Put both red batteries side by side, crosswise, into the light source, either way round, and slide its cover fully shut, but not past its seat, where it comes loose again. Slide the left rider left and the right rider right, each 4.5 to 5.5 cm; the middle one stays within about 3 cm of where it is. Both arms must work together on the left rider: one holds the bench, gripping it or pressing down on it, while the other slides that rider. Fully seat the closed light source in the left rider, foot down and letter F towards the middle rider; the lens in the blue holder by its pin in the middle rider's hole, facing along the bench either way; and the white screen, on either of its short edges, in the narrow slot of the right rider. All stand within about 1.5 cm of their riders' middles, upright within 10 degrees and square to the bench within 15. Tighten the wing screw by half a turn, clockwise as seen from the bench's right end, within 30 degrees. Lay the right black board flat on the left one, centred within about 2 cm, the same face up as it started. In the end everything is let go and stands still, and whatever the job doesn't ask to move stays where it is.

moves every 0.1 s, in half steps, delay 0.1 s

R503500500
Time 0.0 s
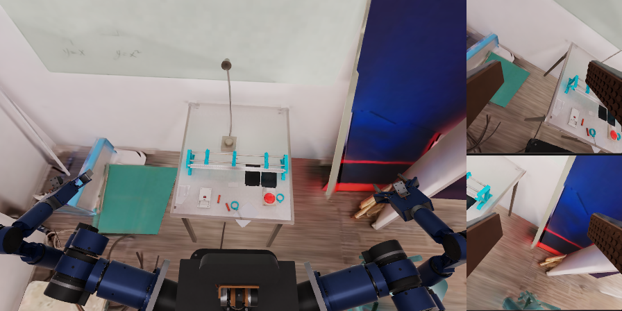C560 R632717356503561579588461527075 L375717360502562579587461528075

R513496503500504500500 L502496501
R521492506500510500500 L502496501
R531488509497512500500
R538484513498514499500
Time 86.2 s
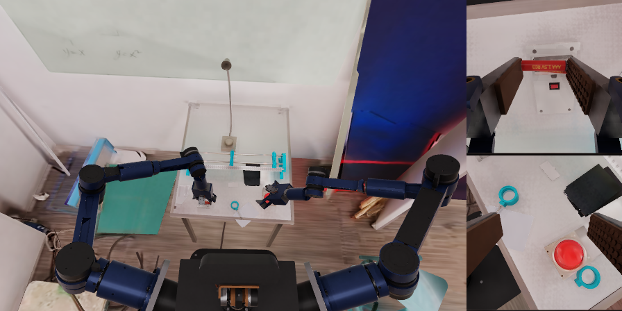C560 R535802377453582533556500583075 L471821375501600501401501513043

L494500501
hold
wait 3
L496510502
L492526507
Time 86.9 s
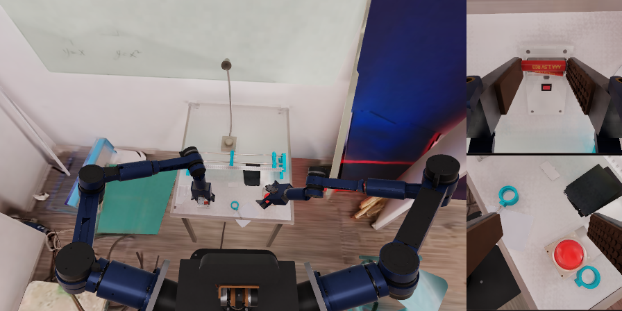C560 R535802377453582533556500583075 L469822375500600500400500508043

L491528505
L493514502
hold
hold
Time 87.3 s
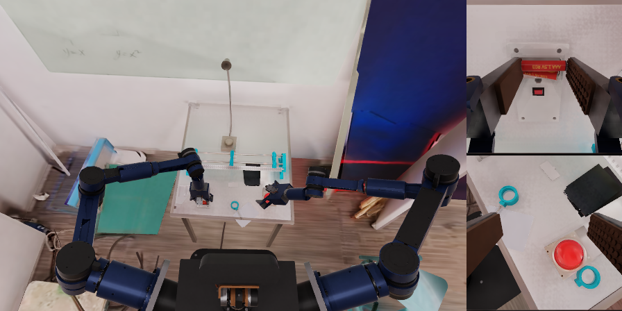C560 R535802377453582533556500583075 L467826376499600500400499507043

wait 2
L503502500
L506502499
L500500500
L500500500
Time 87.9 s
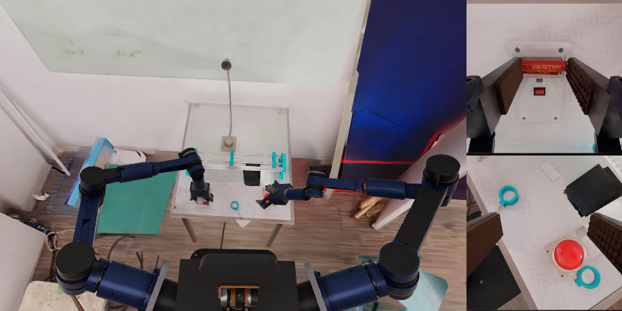C560 R535802377453582533556500583075 L468826376499600500400499507043

hold
L501498498
hold
L502500501
L503500500
L504498498
L506498499
L506500499
L504500498
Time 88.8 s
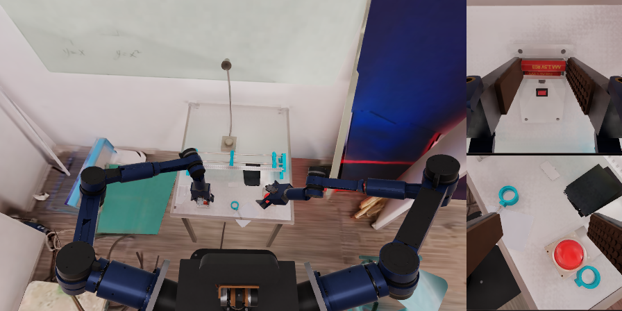C560 R535802377453582533556500583075 L468826376499600500400499508043

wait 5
L502502501
hold
L500502500
L500504500
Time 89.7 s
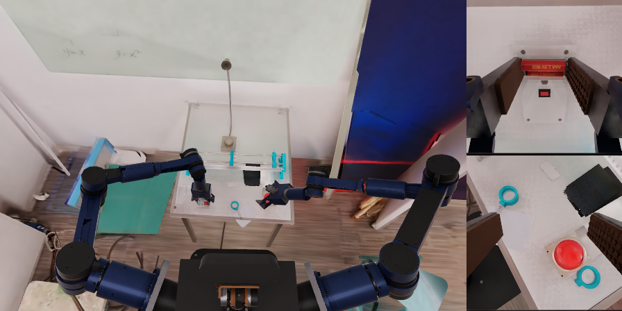C560 R535802377453582533556500583075 L469826376499600500400499508043

hold
L502502501
L500500500
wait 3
L502500501500500500533
L500500500500500500533
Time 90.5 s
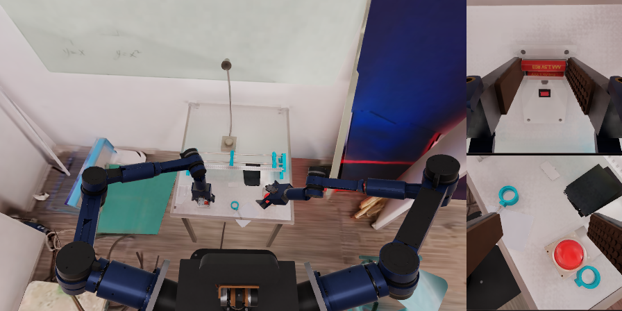C560 R535802377453582533556500583075 L469826376499600500400499508047

L500500500500500500524
L500500500500500500507
hold
hold
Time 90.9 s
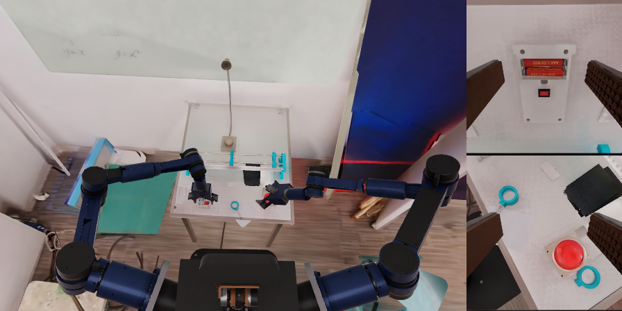C560 R535802377453582533556500583075 L469826376499600500400499508074

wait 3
L500456500
L500410500
L502440504
L502484504
hold
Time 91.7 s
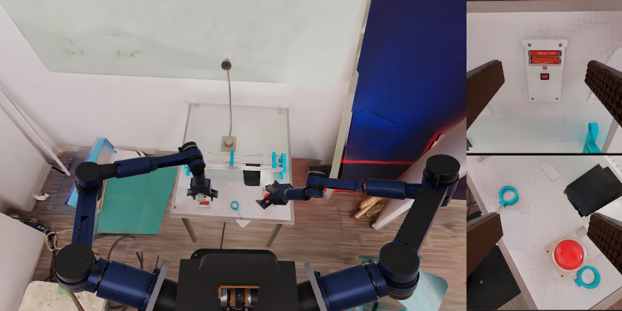C560 R535802377453582533556500583075 L470815376500600500400499508074

hold
L502516517
L504546549
L502552555
L501528524
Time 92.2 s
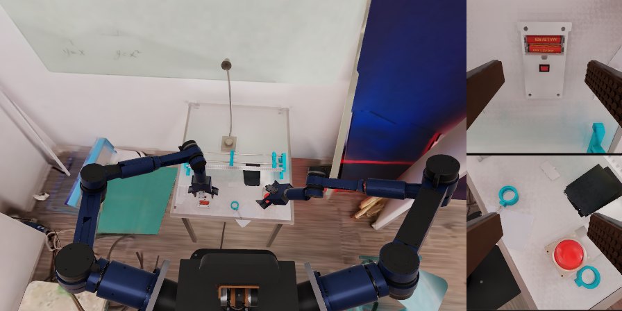C560 R535802377453582533556500583075 L470820383499600500400499507074

L500504503
hold
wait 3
L502516501
L503546502
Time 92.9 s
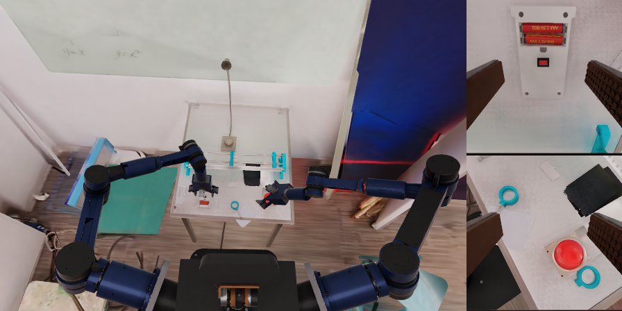C560 R535802377453582533556500583075 L470823384499600500400499507074

L503552500
L501528496
L498506499
hold
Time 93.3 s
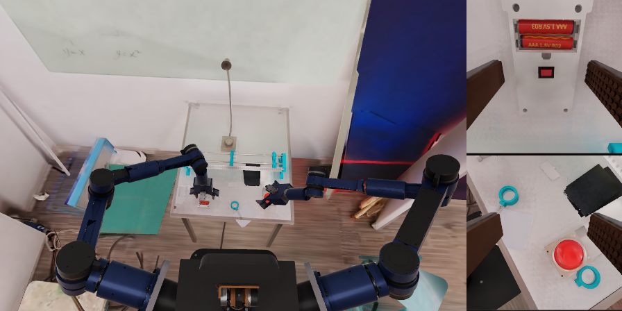C560 R535802377453582533556500583075 L470830384499600500400499507074

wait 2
L500500500500502500495
L500500500500502500495
L500500500500500500490
L500500500500500500490
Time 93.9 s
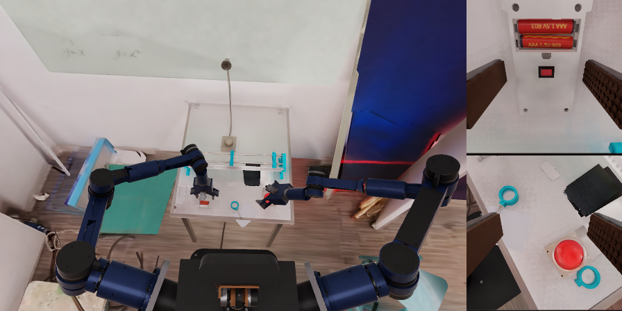C560 R535802377453582533556500583075 L470830384499600500400499508069

L500500500501500498490
L500500500500500500490
L501500498500500500490
L502500501500500500490
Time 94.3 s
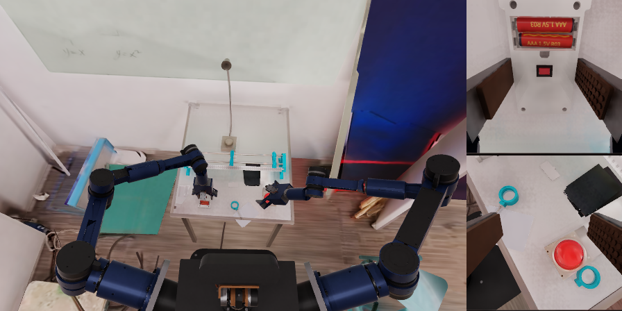C560 R535802377453582533556500583075 L470831384499600501400499508056

L498500499498500499490
L502500501501500498495
L500500500500500500495
L501500498500500500495
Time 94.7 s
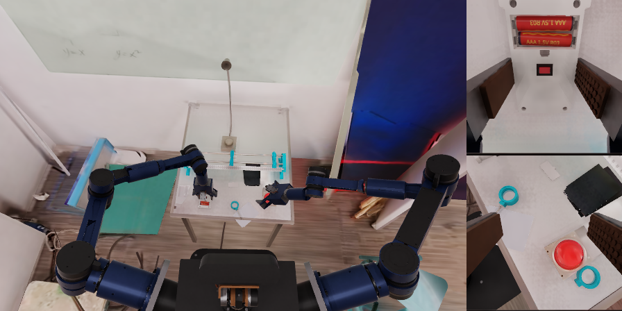C560 R535802377453582533556500583075 L471831384500600500400500508054

L500500500500500500505
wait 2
L500486500
L499472502
L500480503
L502494501
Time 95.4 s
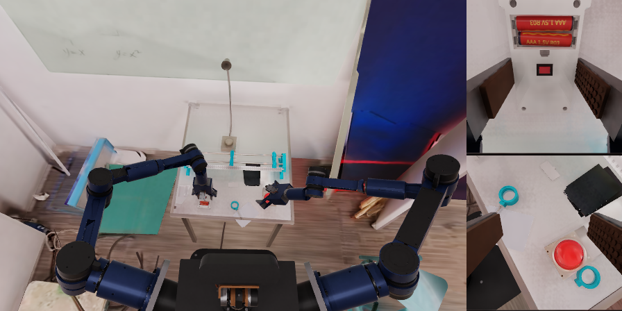C560 R535802377453582533556500583075 L470828384500600500400500508054

hold
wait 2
L500500500500492500500
L501502498500484500500
L502502497500478500500
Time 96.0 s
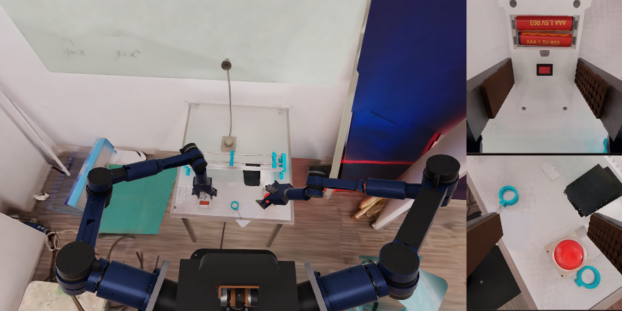C560 R535802377453582533556500583075 L470828384500600500400500504054

L504502498500472500500
L504502498500468500500
L505502497500464500500
L505502497500460500500
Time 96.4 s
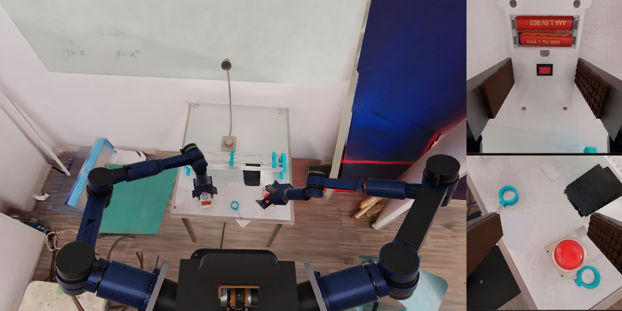C560 R535802377453582533556500583075 L471828383500600500402500480054

L505502497500456500500
L507502498500456500500
L507502498500456500500
L507504495500454500500
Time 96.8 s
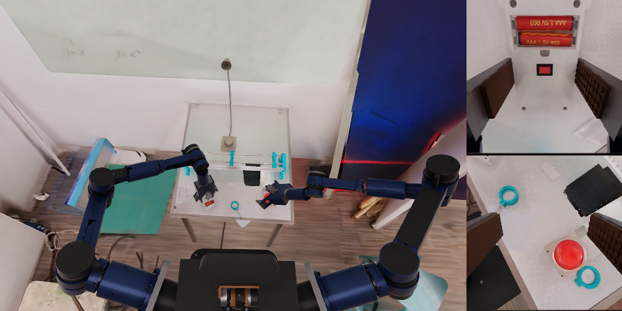C560 R535802377453582533556500583075 L472829383500600500415500448054

L505504497500454500500
L505502497500456500500
L505502497500460500500
L505502497500462500500
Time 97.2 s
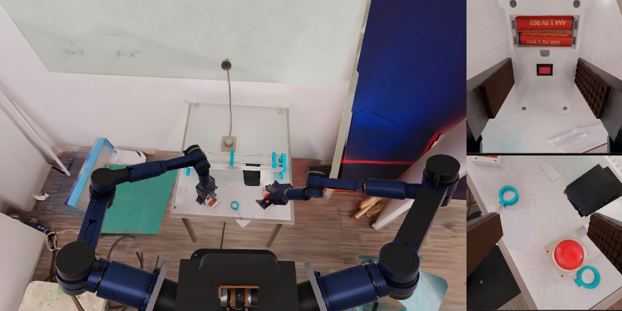C560 R535802377453582533556500583075 L473829382500600500438500422054

L505502497500466500500
L504502498500472500500
L504502498500478500500
L503502500500484500500
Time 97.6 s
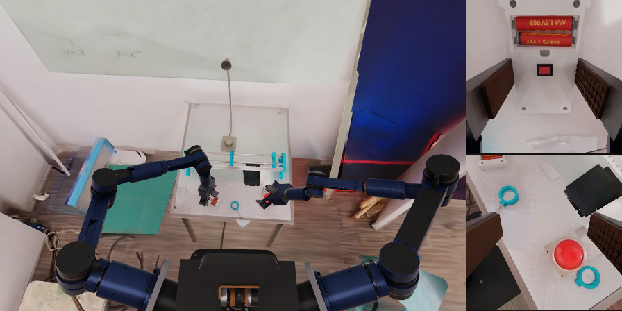C560 R535802377453582533556500583075 L474829382499600500459500409054

L501500498500490500500
hold
hold
hold
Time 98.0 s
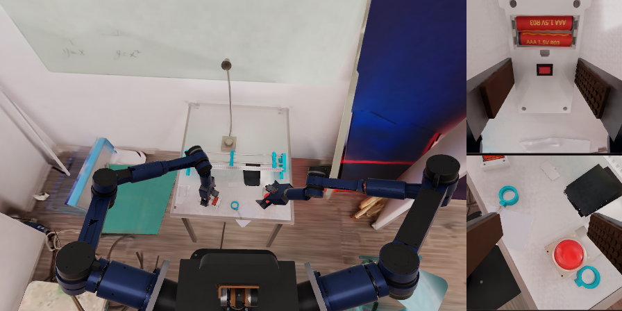C560 R535802377453582533556500583075 L475829382499600500465500406054

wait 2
L500502500
L500504500
hold
L500504500
L500504500
L500504500
hold
L500504500
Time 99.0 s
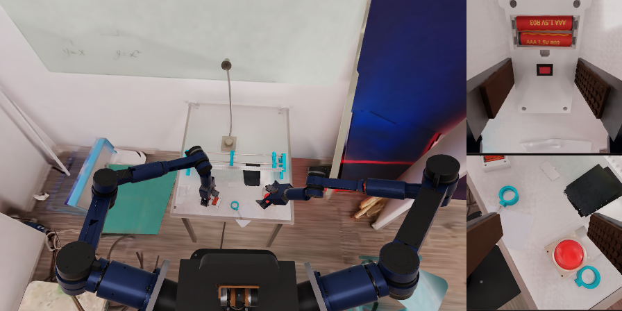C560 R535802377453582533556500583075 L475830382499600500465500406054

hold
L500504500
hold
L500504500
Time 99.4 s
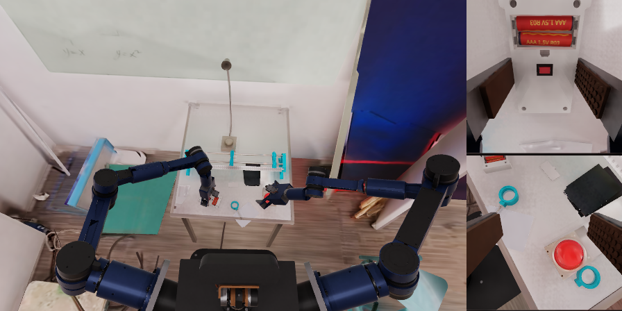C560 R535802377453582533556500583075 L475831382499600500465500406054

L500500500
L500500500
hold
L500500500
L498496499
L498496499
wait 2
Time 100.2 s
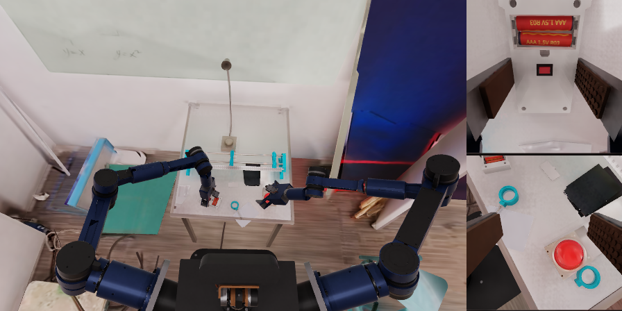C560 R535802377453582533556500583075 L475831382499600500465500406055

hold
L500500500500500500516
L500500500500500500516
L500500500500500500513
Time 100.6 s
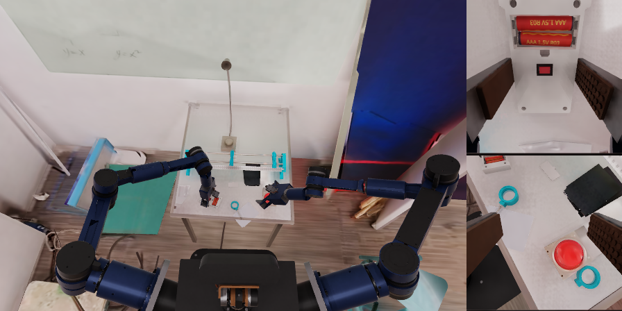C560 R535802377453582533556500583075 L475831382499600500465500406061

hold
hold
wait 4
L500464500
L500430500
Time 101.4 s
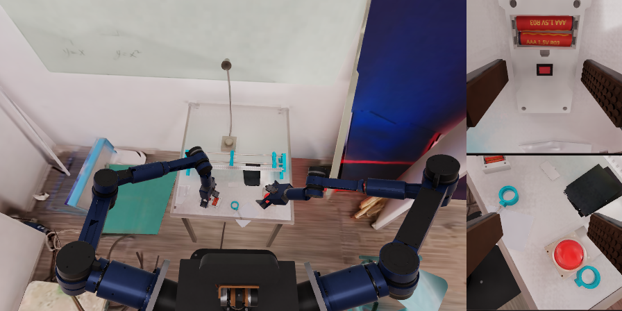C560 R535802377453582533556500583075 L475830381499600500465500406069

L500454503
L500490503
hold
hold
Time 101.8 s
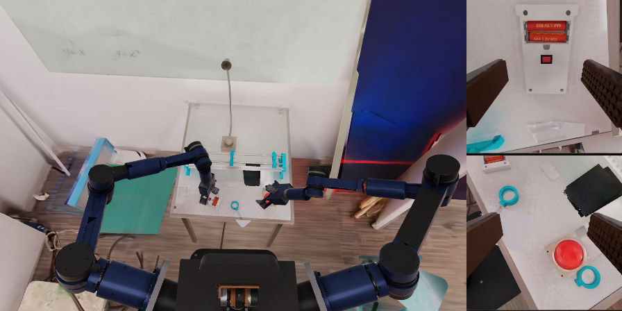C560 R535802377453582533556500583075 L475821382500600501464501407069

hold
L500476500500500500465
L500452500500500500465
L500468503500540500474
L500492503500580500494
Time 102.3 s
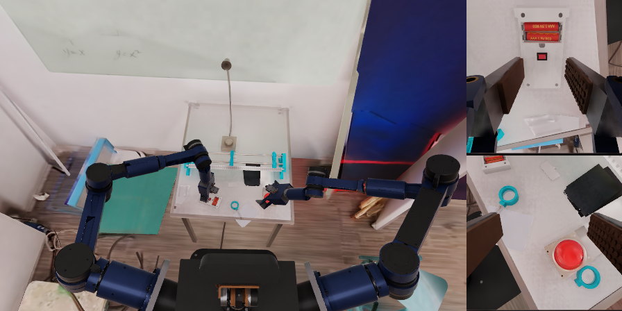C560 R535802377453582533556500583075 L475817381500600500458500409036

L500500500500586500500
L500500500500588500500
L500500500500586500500
L500500500500586500500
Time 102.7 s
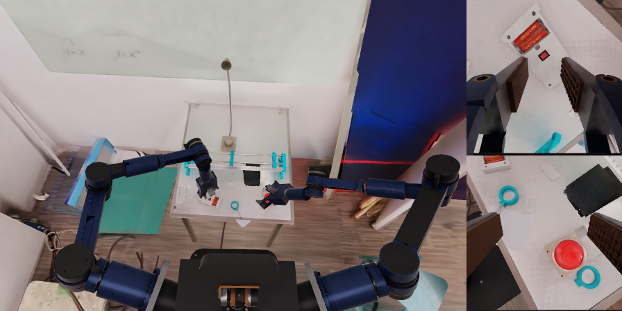C560 R535802377453582533556500583075 L475816382500600501410500456033

L499500502500586500500
L500500500500588500500
L500500500500588500500
L500500500500586500500
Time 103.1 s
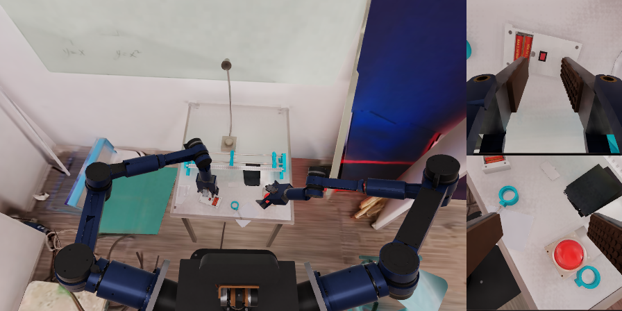C560 R535802377453582533556500583075 L475816381500600500403500524033

L500500500500586500500
L500500500500586500500
L500500500500546500500
L500500500500508500500
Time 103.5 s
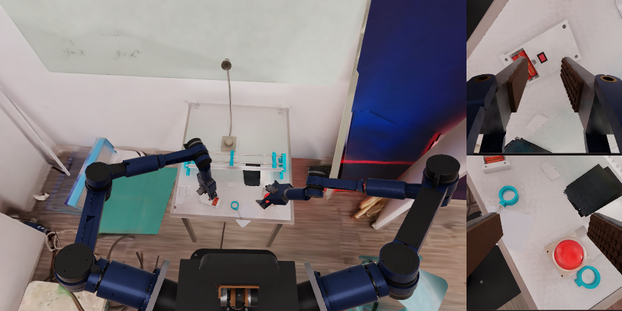C560 R535802377453582533556500583075 L475816381500600500436500577033

hold
hold
L506502499500502497500
L524510499499508489500
L544520499499516479500
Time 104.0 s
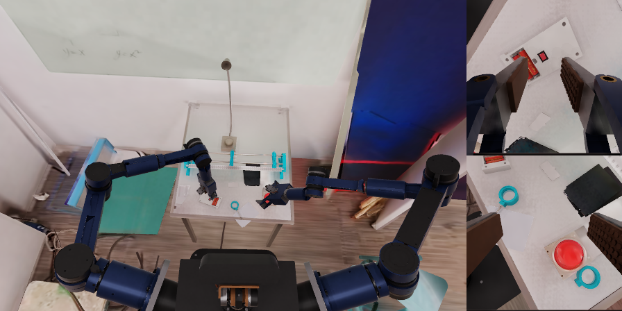C560 R535802377453582533556500583075 L477816381502600500438501579033

L560526502500520472500
L568524508502522466500
L570520518507524462500
L567516528513522462500
